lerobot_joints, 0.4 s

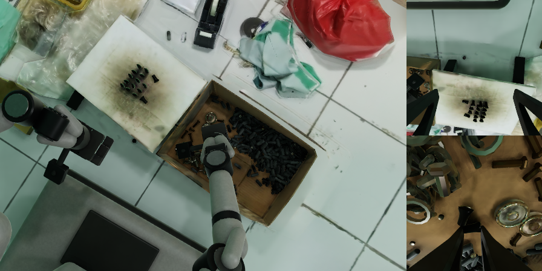R joints -40 11 -73 -48 -42 -1 -46, 468 -95 19, 11 -1 -99, 74 67 8, 20. L joints -4 72 -7 -141 -23 -51 -91, 302 171 275, -2 -5 -100, 0 100 -5, 89. Camera 370 -105 1462, 6 4 -100, 49 -87 0
{"right_j1.pos": -39.7, "right_j2.pos": 11.4, "right_j3.pos": -72.7, "right_j4.pos": -48.1, "right_j5.pos": -42.3, "right_j6.pos": -1.0, "right_j7.pos": -45.6, "right_grip.pos": 22, "left_j1.pos": -3.5, "left_j2.pos": 72.2, "left_j3.pos": -7.2, "left_j4.pos": -140.9, "left_j5.pos": -22.9, "left_j6.pos": -51.4, "left_j7.pos": -91.4, "left_grip.pos": 99}

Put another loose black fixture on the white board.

{"right_j1.pos": -41.9, "right_j2.pos": 14.8, "right_j3.pos": -74.9, "right_j4.pos": -54.1, "right_j5.pos": -39.1, "right_j6.pos": 0.9, "right_j7.pos": -47.0, "right_grip.pos": 0, "left_j1.pos": -3.5, "left_j2.pos": 72.2, "left_j3.pos": -7.2, "left_j4.pos": -140.9, "left_j5.pos": -22.9, "left_j6.pos": -51.4, "left_j7.pos": -91.4, "left_grip.pos": 99}
